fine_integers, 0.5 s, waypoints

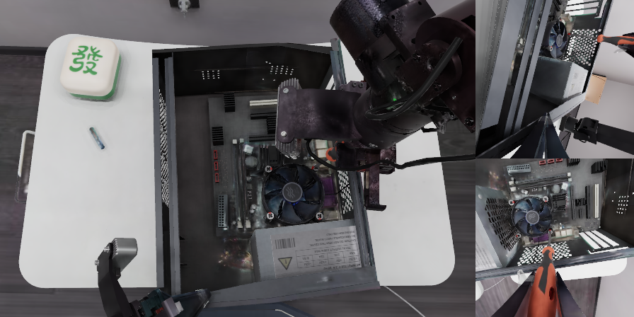R 307 -136 230, 5 6 -100, 99 -9 4, 23. L 131 43 180, 39 -73 -55, 28 -48 83, 0. Camera 158 5 706, 27 -2 -96, -1 -100 1
30723,-13618,23034,-23067,-21074,-1218,2252,13102,4285,17972,20979,5465,2749,0

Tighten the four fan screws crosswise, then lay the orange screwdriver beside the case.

30772,-13628,22515,-23107,-21023,-1188,0,12701,5335,15948,21773,5600,2712,0
